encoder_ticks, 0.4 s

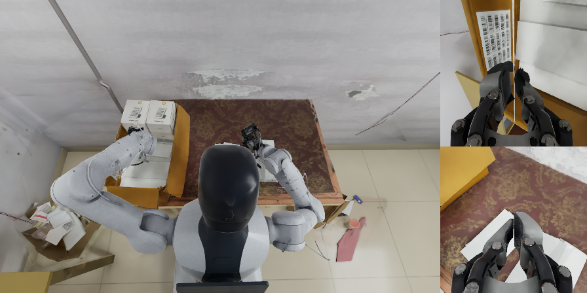R joints 123 49 -106 -132 -38 12 67, 458 -122 299, 75 52 -42, 57 -82 0, 0. L joints 102 51 -97 -117 -25 34 -60, 373 444 256, 15 53 -84, -4 -84 -54, 1. Camera -110 22 1267, 47 -3 -88, -2 -100 2
3450,2605,842,542,1615,2180,2811,0,3208,2628,941,721,1769,2440,1370,1

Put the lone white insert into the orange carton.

3454,2593,835,542,1624,2187,2800,0,3351,2649,909,789,1766,2470,1371,0
